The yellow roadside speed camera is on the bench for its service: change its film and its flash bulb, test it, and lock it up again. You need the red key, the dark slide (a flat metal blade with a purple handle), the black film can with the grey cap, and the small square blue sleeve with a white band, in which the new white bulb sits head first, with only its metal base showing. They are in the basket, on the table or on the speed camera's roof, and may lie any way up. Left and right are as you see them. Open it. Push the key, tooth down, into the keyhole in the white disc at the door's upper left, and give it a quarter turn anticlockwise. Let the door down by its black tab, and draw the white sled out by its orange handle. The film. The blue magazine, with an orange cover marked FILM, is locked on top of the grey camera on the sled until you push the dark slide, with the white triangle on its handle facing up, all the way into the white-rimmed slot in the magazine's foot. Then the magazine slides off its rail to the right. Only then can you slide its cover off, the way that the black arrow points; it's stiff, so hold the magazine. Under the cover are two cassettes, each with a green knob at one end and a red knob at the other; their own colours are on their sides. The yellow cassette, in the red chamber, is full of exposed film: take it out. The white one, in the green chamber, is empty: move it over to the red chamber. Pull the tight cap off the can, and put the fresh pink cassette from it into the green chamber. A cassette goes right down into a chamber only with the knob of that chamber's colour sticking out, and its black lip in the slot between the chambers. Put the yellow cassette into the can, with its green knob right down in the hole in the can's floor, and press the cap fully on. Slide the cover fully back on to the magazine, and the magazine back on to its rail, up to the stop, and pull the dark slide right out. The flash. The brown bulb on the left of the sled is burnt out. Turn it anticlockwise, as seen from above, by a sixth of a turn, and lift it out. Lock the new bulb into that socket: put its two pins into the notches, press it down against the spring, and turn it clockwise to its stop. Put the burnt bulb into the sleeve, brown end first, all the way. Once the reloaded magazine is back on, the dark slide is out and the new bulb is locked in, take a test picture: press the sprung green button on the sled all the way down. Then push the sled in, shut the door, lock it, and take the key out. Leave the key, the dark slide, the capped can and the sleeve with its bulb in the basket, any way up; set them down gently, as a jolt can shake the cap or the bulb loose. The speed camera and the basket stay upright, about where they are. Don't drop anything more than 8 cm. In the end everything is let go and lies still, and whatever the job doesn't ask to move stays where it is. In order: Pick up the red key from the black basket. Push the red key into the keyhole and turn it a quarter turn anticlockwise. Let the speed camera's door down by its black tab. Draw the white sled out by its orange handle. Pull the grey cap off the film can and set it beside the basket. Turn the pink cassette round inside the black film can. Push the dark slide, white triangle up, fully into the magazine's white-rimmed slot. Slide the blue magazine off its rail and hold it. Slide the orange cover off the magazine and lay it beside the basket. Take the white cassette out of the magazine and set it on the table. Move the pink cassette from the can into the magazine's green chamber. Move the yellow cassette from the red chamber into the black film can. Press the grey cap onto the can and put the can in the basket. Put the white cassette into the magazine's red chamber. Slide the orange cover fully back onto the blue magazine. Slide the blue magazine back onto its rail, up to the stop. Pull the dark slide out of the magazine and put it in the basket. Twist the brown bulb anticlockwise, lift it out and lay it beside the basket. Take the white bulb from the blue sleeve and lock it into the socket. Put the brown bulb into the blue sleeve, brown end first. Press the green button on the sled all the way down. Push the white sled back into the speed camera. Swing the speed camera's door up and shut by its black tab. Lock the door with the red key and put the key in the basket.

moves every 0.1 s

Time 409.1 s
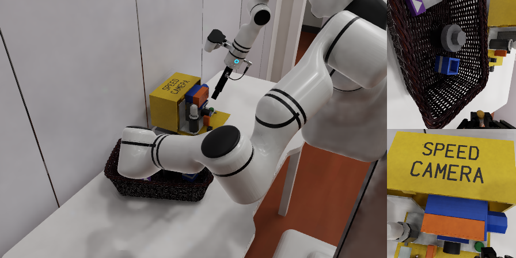C535 R518653516464593511529499596000e563525500 L510647430543562566522422558014e514577345

L486497499506513513490
L487497499506513513490
L488498499505513512490
L489498499505513512490
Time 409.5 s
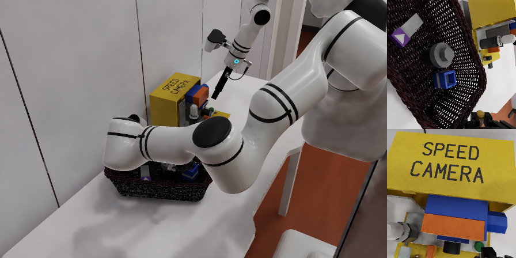C535 R518653516464593511529499596000e563525500 L504647429543565563547424546014e510576349

L489499500505513513490
L489500500506513513490
L489500501506513513490
L491500501505512513490
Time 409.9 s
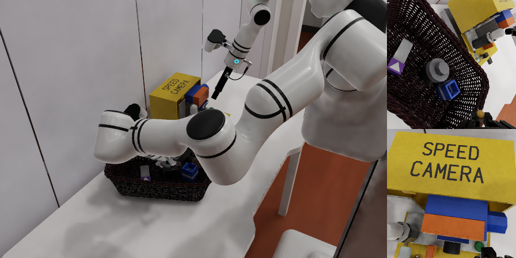C535 R518653516464593511529499596000e563525500 L500647429541568560568433529014e508575352

L492500502505513513490
L492501501506513513490
L492501502506512513490
L494502502506512512490
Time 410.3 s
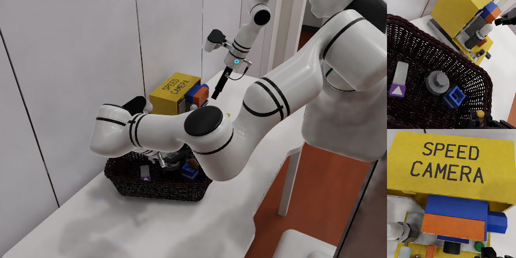C535 R518653516464593511529499596000e563525500 L496647429539571559584447509014e507575353

L493502503506513513490
L495503503506513513490
L495503504506512513490
L496504505506512512490
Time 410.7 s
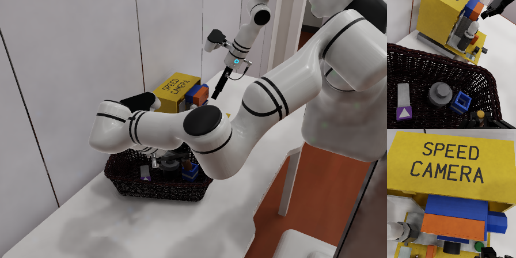C535 R518653516464593511529499596000e563525500 L494648430536573558592462491014e507575354

L497505504506513512490
L498505505506513513490
L498505506507512513490
L500506506507512512490
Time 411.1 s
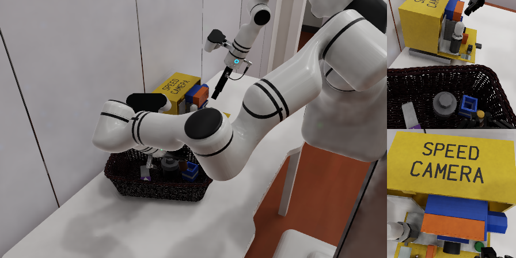C535 R518653516464593511529499596000e563525500 L493651432533574558593484468014e508576355

L501507505506513512490
L502506506504509508490
L503506506502504503490
L503505505502503502490
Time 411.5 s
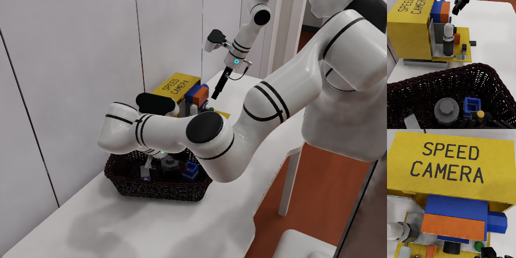C535 R518653516464593511528499596000e563525500 L493653434532574559590496457014e508578355

L503505505501503502490
L503505505501502503490
L503505505502502503490
L502503502
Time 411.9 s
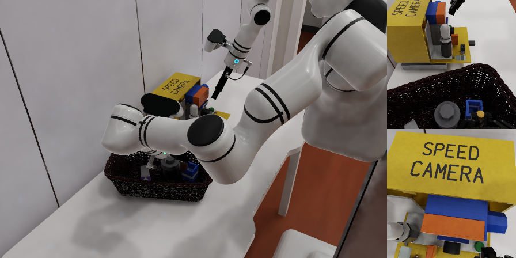C535 R518653516464593511528499596000e563525500 L494654436531575559589500454014e509579355

hold
hold
hold
L502501503499501500490
L503501505
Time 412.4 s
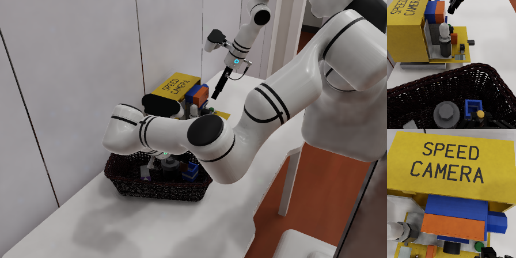C535 R518653516464593511528499596000e563525500 L494655436531575559589499454014e509579356

L503500506
L504500506
L504500506
L504500506499501500490
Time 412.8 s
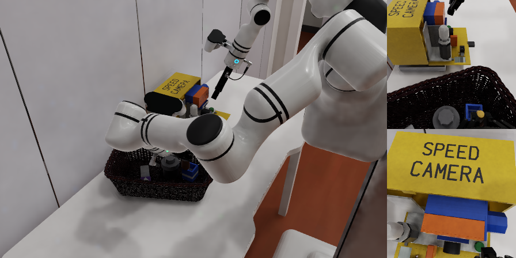C535 R518653516464593511528499596000e563525500 L496655438531575558589499454014e509580357

L504500506
L504499507
L504500506500501501490
L504500506
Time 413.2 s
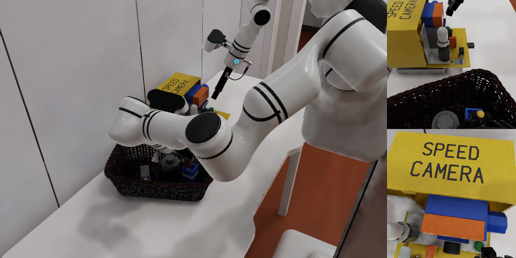C535 R518653516464593511528499596000e563525500 L497655441531576557588499453014e508580357

L504500506499501500490
L503500505
L503500506
L504502506499501500490
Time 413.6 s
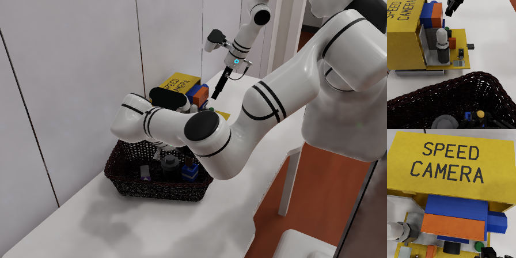C535 R518653516464593511528499596000e563525500 L498655443532576556588499452014e508580359

L504501506
L502502504
L501505502
L501507501
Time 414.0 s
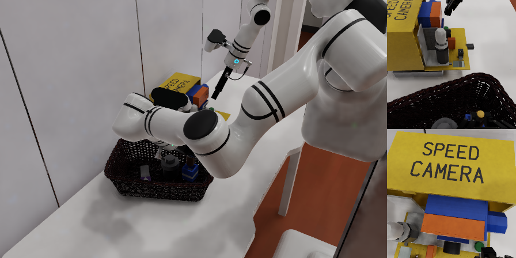C535 R518653516464593511528499596000e563525500 L499656444532577556588499452014e508580360

L501507500
L501505500
L501504500
L501504500
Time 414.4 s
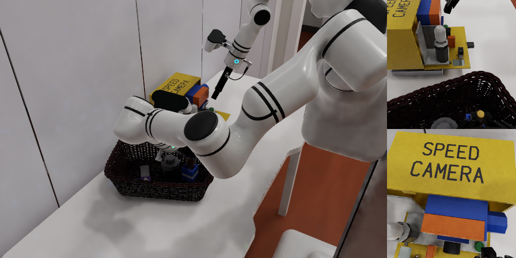C535 R518653516464593511528499596000e563525500 L499658444532577556587499452014e508581361

L500504499
L500505499
L501507500
L501506500
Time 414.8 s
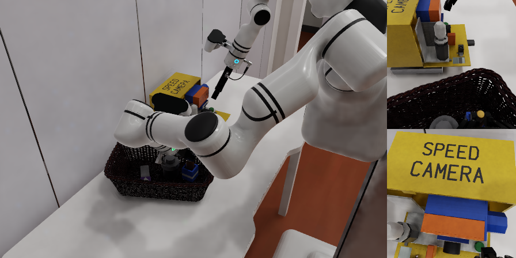C535 R518653516464593511528499596000e563525500 L499661444532577556588499452014e508582362

L501506500
L501507500
L501507500
L501506500
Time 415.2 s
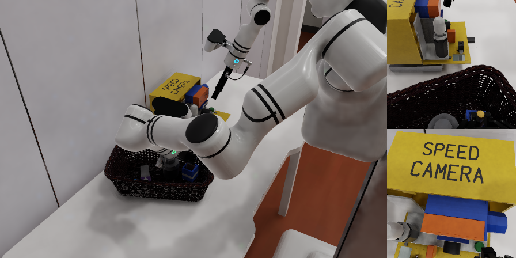C535 R518653516464593511528499596000e563525500 L499663444532577556588499452014e509583362

L501507500
L501506500
L500506500
L500507500
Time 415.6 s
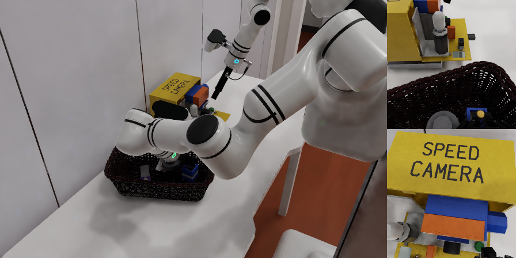C535 R518653516464593511528499596000e563525500 L499666443532577556588499452014e509584363

L501506501
L501503501
hold
hold
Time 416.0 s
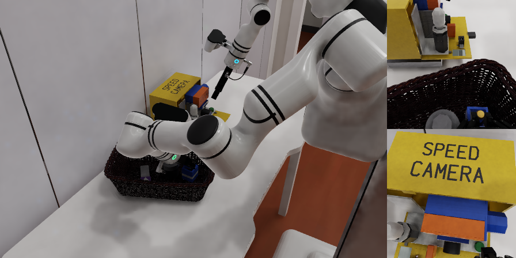C535 R518653516464593511528499596000e563525500 L499667444532577556588499452014e509585364

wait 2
L501500501500501500514
L501500500500501500513
L501499500500500500511
hold
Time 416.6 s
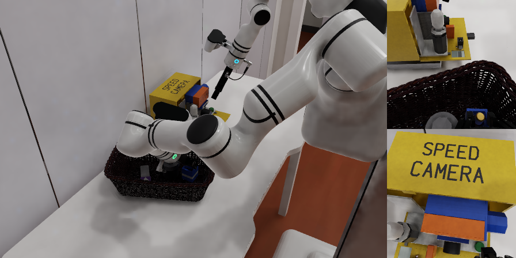C535 R518653516464593511528499596000e563525500 L499667444532577556587499451025e509585364

hold
hold
hold
R503500500499500499500 L496493493
R506499500498500498500 L492486486
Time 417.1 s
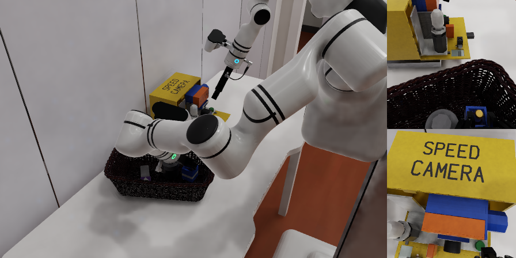C535 R518653516465593511528500596000e563525501 L499666443532577555587499451025e509584363

R501505501500500500500 L487480480500498500500
R493511502502499502500 L485478476500496500500
R495510499 L490486484
R499505499 L495486492499492500500
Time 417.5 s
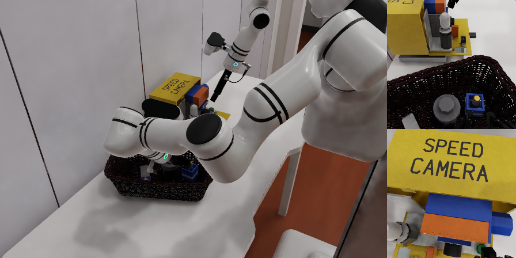C535 R517656516464592511527499596000e562528500 L494658435529577557590498456025e509579355

L499480497498487500500
L496478496497485502500
L496480497497486502500
L497486498499491502500
